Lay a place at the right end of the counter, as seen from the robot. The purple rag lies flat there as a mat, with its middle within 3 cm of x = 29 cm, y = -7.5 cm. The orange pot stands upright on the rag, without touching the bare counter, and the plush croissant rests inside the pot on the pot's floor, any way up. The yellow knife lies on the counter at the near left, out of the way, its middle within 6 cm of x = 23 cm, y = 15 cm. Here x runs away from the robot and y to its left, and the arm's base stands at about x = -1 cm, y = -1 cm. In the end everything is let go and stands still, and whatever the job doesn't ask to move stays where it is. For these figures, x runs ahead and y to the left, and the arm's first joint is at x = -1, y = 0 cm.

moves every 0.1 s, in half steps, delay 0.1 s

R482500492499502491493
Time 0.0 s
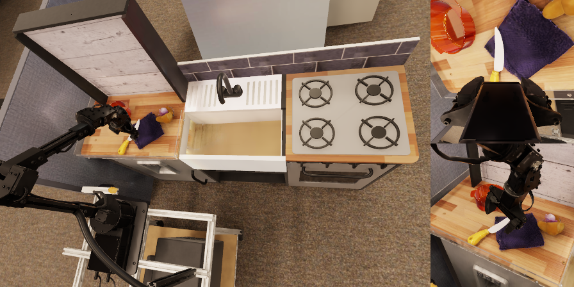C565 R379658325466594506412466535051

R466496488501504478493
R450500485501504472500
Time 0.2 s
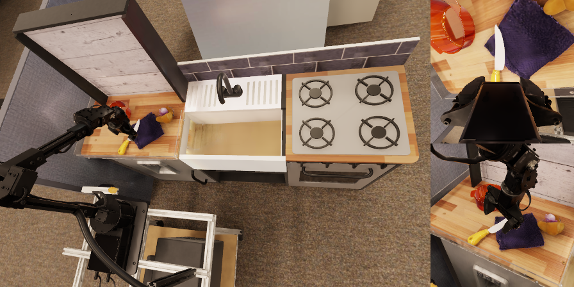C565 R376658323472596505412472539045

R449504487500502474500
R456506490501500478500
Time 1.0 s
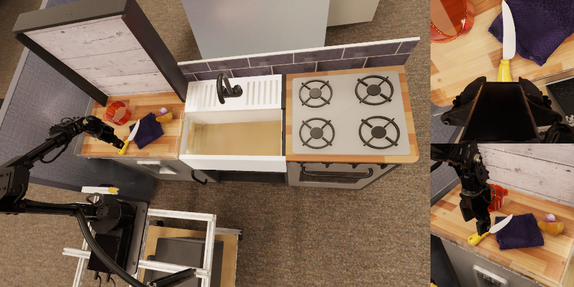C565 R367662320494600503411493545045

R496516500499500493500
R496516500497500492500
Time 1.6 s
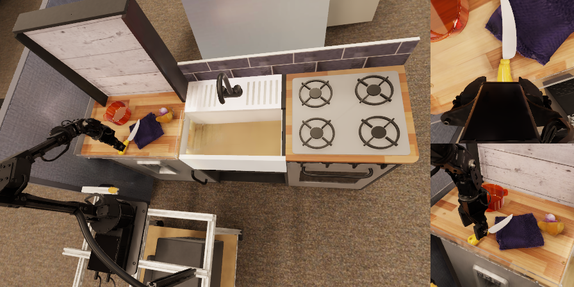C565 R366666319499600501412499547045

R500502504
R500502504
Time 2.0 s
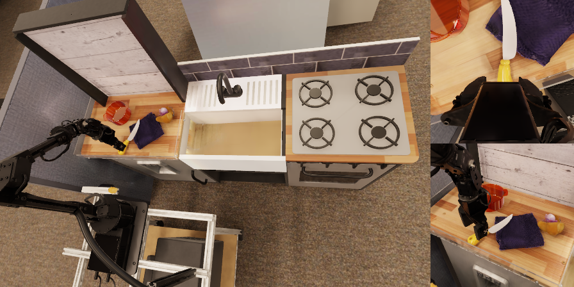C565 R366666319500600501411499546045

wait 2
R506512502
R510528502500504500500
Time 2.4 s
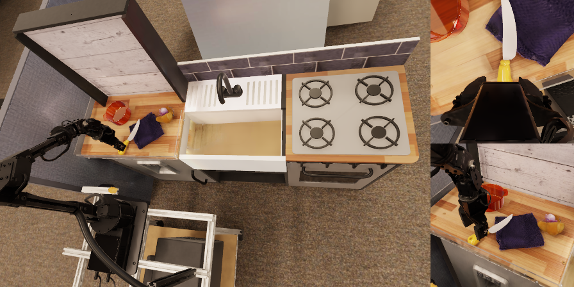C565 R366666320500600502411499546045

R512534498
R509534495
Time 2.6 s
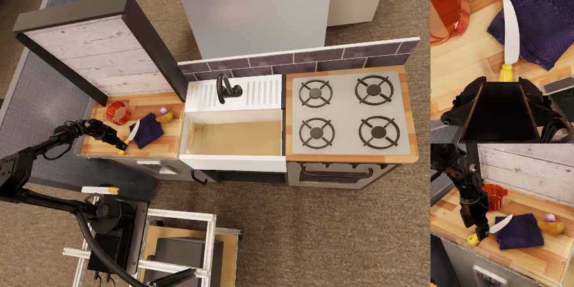C565 R366669320500600503411499546045

R506520496498502499460
R504508495497502501460
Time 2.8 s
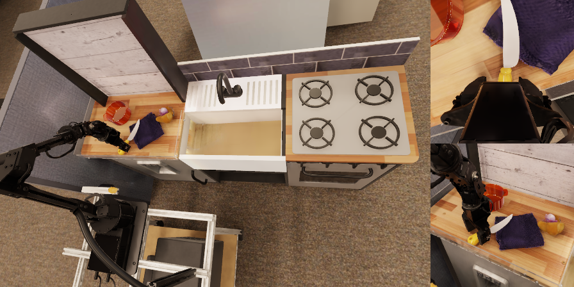C565 R366672320500600502412499547038

R503500497500502500470
R503500497500502500476
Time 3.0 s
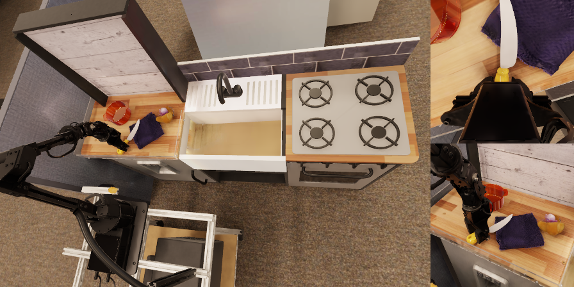C565 R366673320500600502412499547025

R503502497498502499476
R503502497498502499476
R504464502502500501490
R502428505
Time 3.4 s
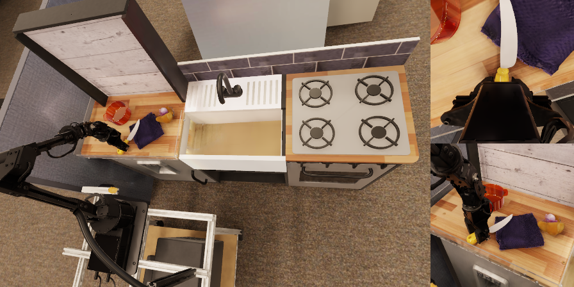C565 R366672320500600502412500547025

R501442509
R499474513506500501490
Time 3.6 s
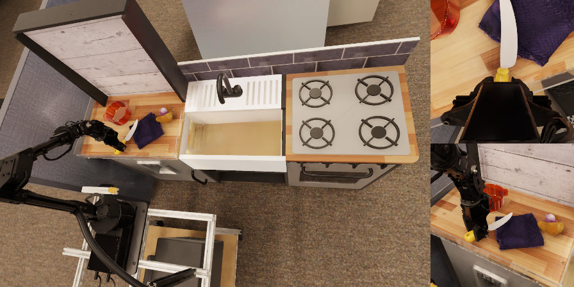C565 R367667319500600500412500548025

R500492504
R499492502
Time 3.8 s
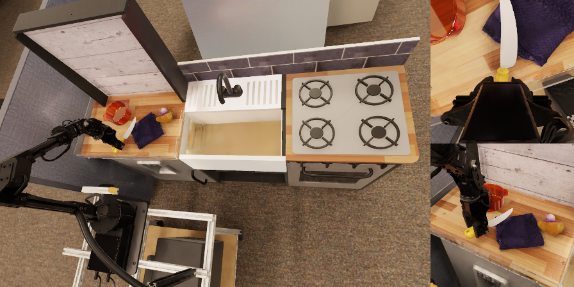C565 R367666319500600501412499548025

R500492504
R500492504
R499494502
hold
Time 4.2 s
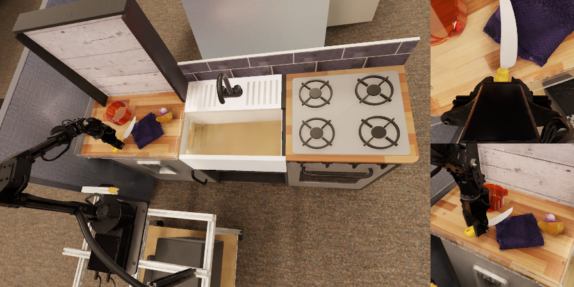C565 R367665320500600502412499547025

hold
hold
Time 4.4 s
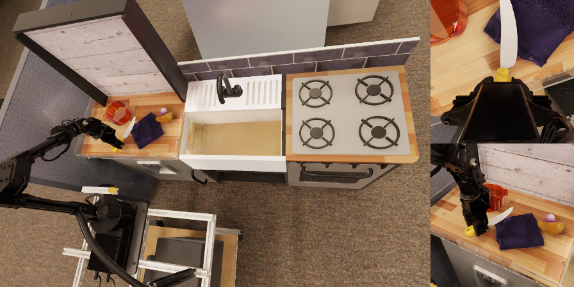C565 R367665320500600502412499547025

hold
R484502502499508502490
R466504503497516501490
R449504506495528502490
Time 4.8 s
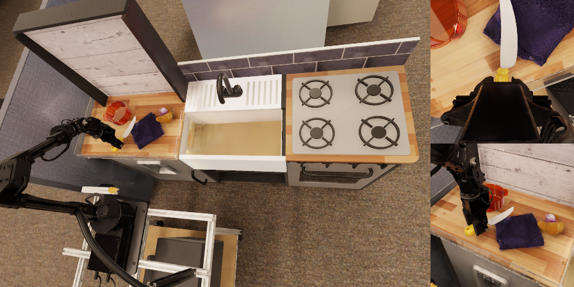C565 R366665320500600502415499552025

R438504508496534505490
R436508507494534504490
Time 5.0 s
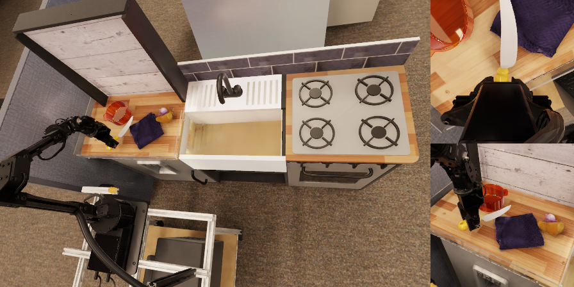C565 R361664322500600503422498562025

R434508506494534504490
R434510506497536503490
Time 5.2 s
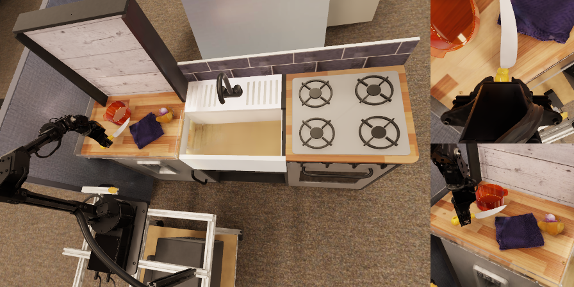C565 R353664323499600502433497574025

R436510507495536502490
R439512506494534504490
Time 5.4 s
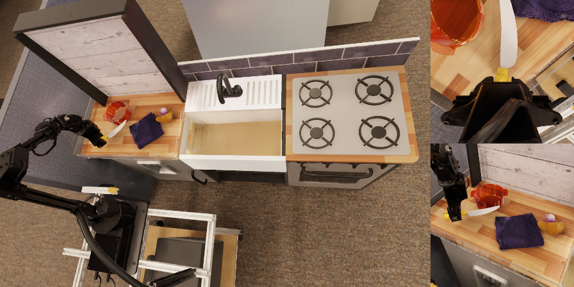C565 R348664324498600502442497581025

R441516505494532504490
R461514500495520502490
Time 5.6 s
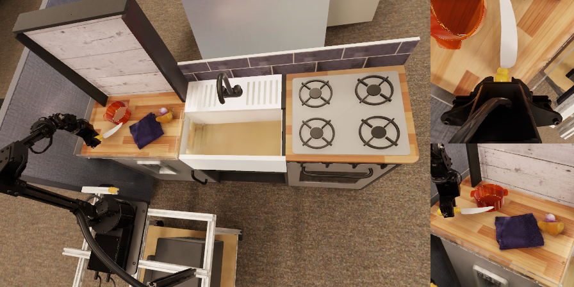C565 R341664326497600502455497589025

R468520499497516501490
R471522503497520501490
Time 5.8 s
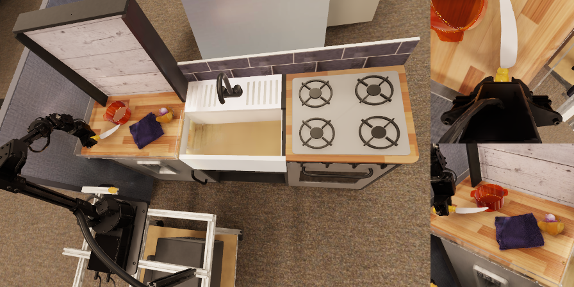C565 R339665326497600502459497591025

R471524503499518502490
R478518501499512502490
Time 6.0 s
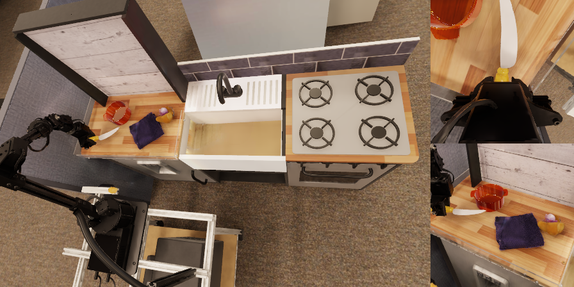C565 R337666326497600501466498594025

R487520501
R493522497499504502490
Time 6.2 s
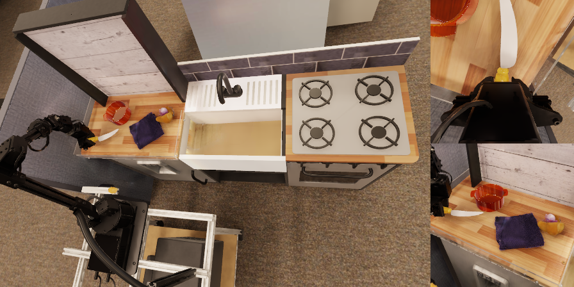C565 R335667326497600501468499595025

R496524494497506501490
R497524492
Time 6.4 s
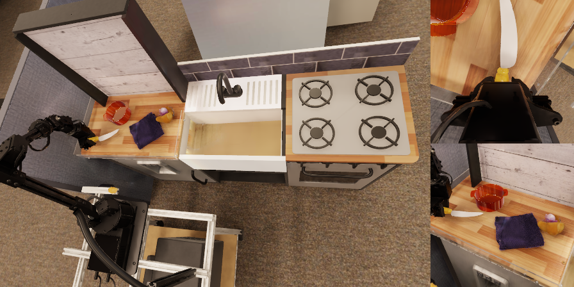C565 R335668327497600501469498595025

R496524494
R496522494496504500490
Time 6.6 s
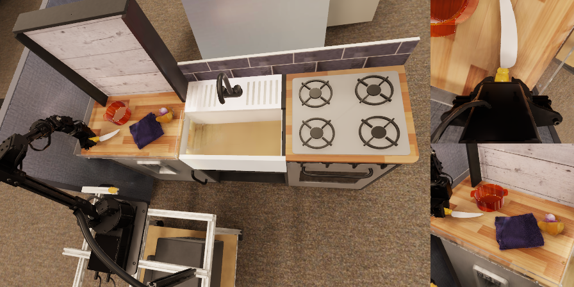C565 R335669327497600502469497595025

R496518494496504500517
R496514494497504501517
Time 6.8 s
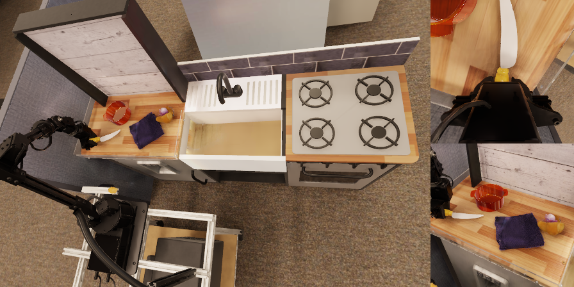C565 R335671327497600501470498595026

R496510494499504502513
R495510496
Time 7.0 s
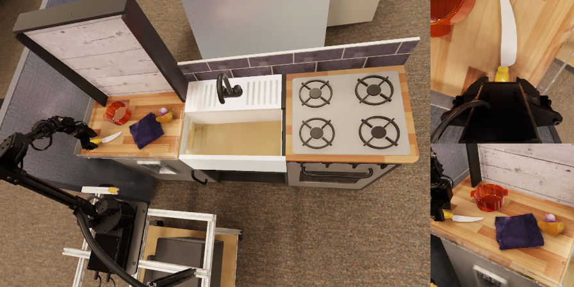C565 R335671327497600501470498595040

R496510494
R495508496
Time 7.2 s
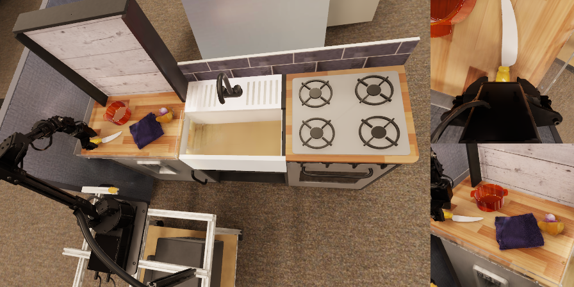C565 R334671327497600501471498596040

R498508495
R500506496
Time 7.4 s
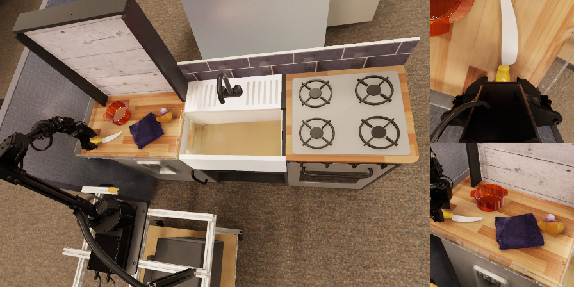C565 R334671327496600501471498596040

R499502497
hold
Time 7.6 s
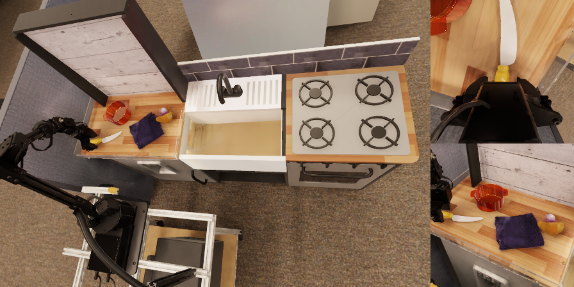C565 R334672327496600501471498596040

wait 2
R504468506502504501500
R509436515503508503500
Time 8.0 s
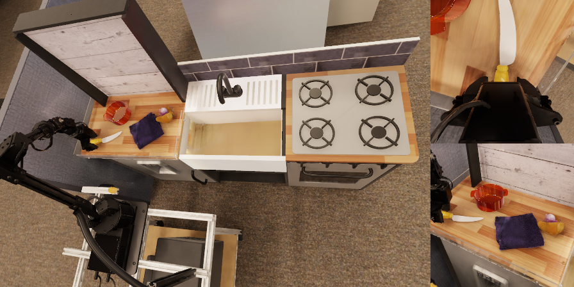C565 R334672327496600501472498596040

R533436514500514504511
R556446511500520504511
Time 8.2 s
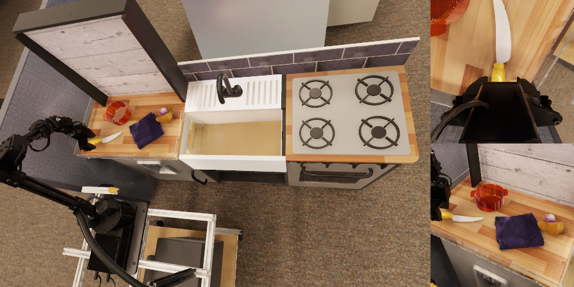C565 R335667326496600499474500597043

R568458510499520502506
R571466513501520503500
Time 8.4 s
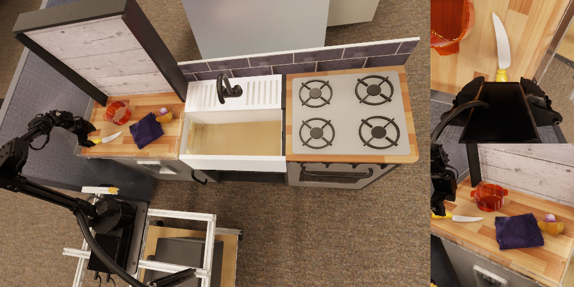C565 R340663328494600501482498598050

R573474512500522504500
R575476513498524504500
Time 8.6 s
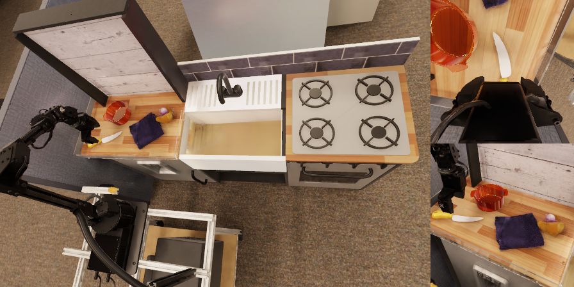C565 R346660330493600502489498599051

R576478515501522503500
R576480520503522503500
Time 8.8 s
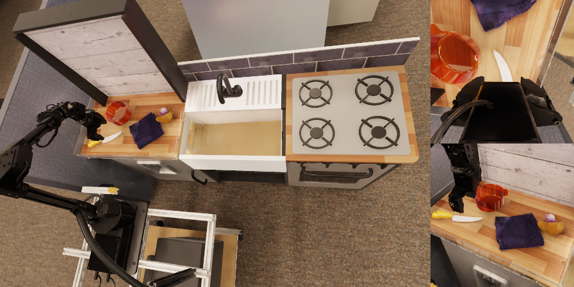C565 R353659331492600502498498600051

R576480520503522503500
R549484512503514503500
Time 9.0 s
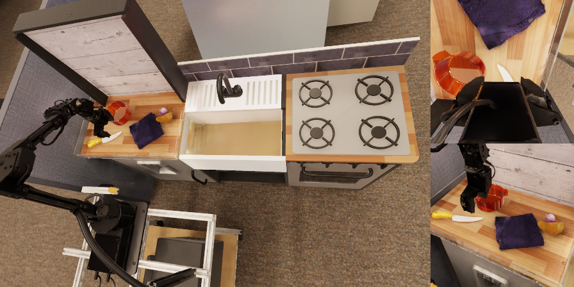C565 R362658333491600502508498600051

R551490509501514503500
R563492510498518504500
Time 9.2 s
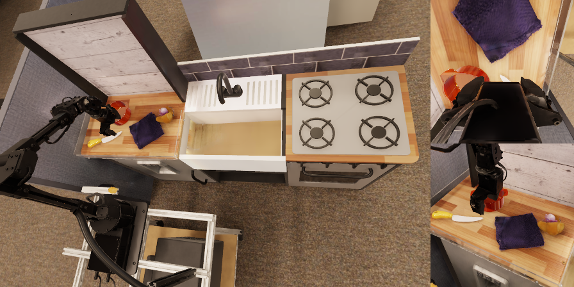C565 R365658334490599503511498599051

R577494514498522504500
R581496515501522503500
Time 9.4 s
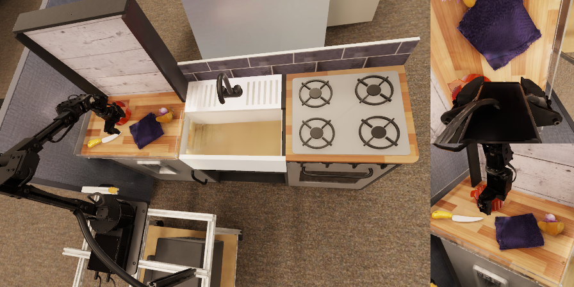C565 R371657335489599504518498598051

R580500512498522504500
R578500512498522504500
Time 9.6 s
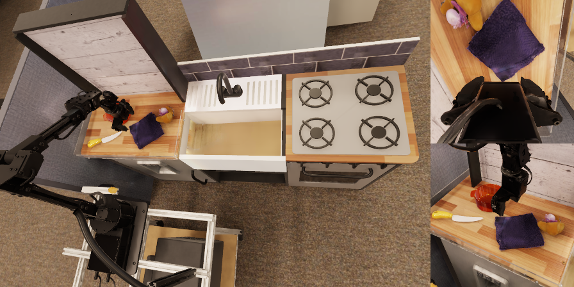C565 R378657337488599505526498597051

R577502514501522503500
R577504514500522504500
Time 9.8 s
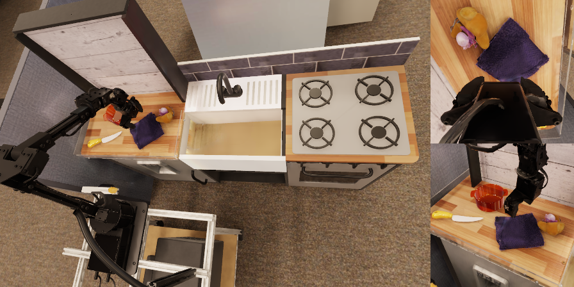C565 R385657338488599506534498594051

R571506511498520504500
R549504503499512502500
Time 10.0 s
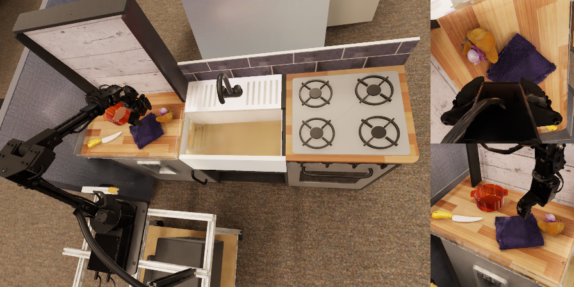C565 R392658340487599508541498591051

R538506503499510502500
R534508506501510503500
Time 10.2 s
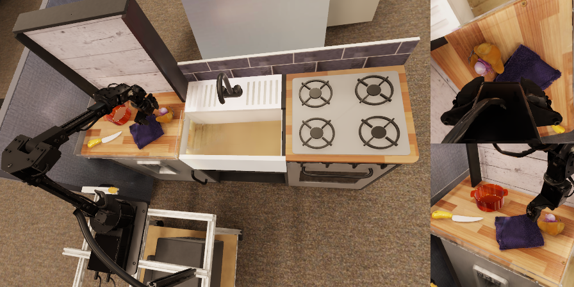C565 R396659341487599508545498589051

R534510506501510503500
R531508505502506501500
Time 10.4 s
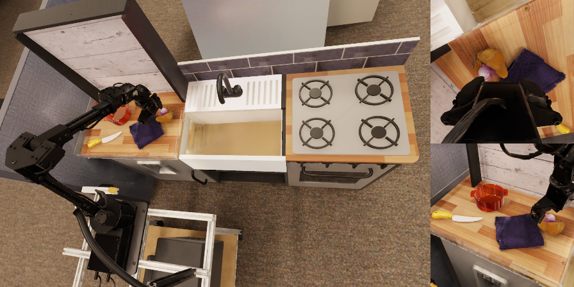C565 R399660341486599509549499587051

R526506505503504499500
R522504505502504501500
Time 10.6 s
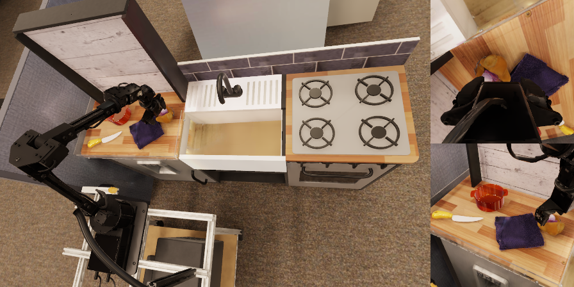C565 R401661341485599508551500586051

R521502507503504499500
R522502505503504499500
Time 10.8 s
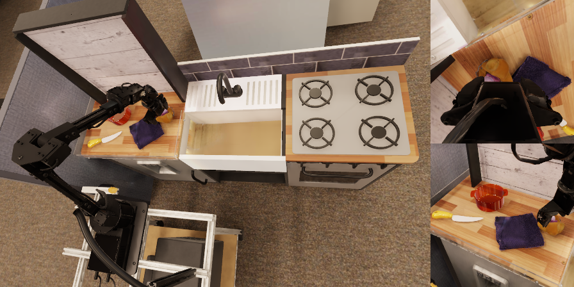C565 R402662342485598509552500585051

R522502505
R522502505503504499500
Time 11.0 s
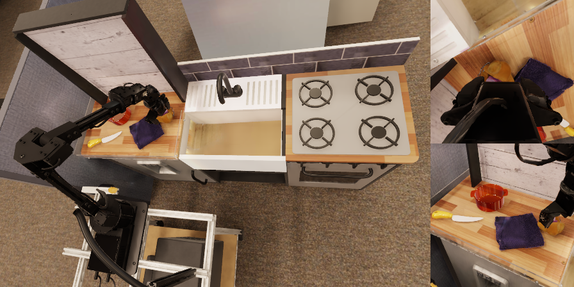C565 R404663342485598509553500584051

R515500504
R509498504
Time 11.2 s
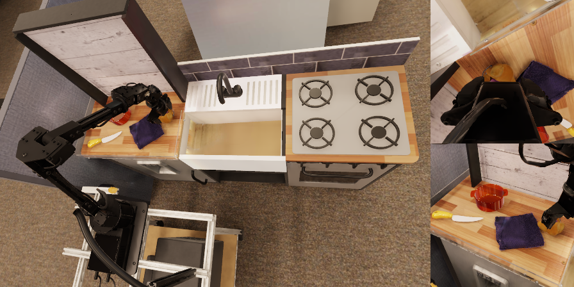C565 R405663342485598509555500584051

R507496503
R507494503
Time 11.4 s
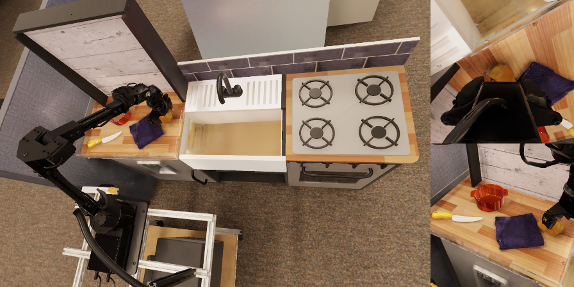C565 R405663342485598509555500584051

R507494503
R507496503
R504496502
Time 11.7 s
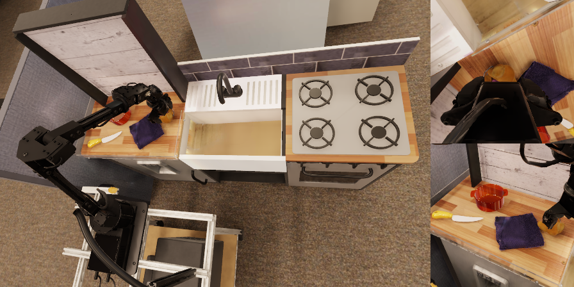C565 R405663343485598510555500584051

R504498502
hold
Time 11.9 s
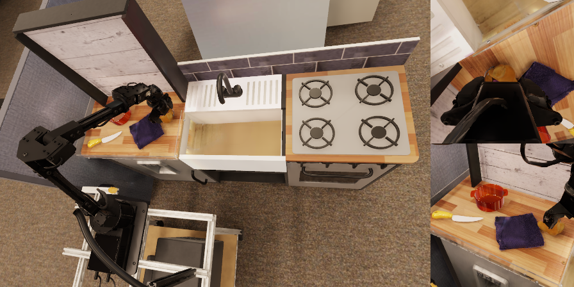C565 R406663343485598510555500584051

hold
hold
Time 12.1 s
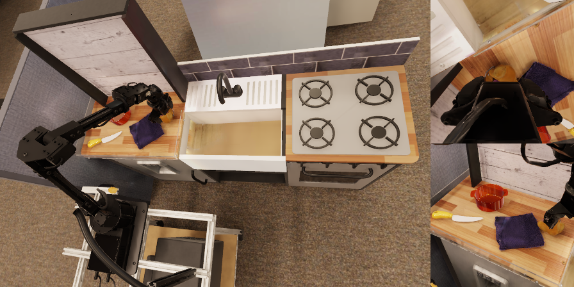C565 R406663343486598510555499584051

hold
R499522493497500501500
R495542487
R493548486
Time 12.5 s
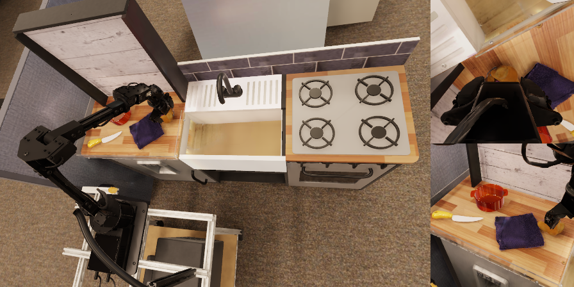C565 R406664344487598512555497584051

R495546487495500502500
R498528490495500502460
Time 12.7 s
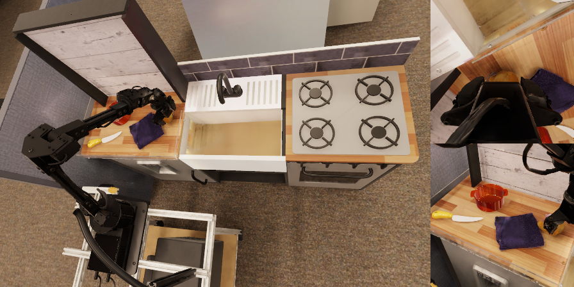C565 R406669343487598512555497584051

R495512491495500502460
R496504494497500501464
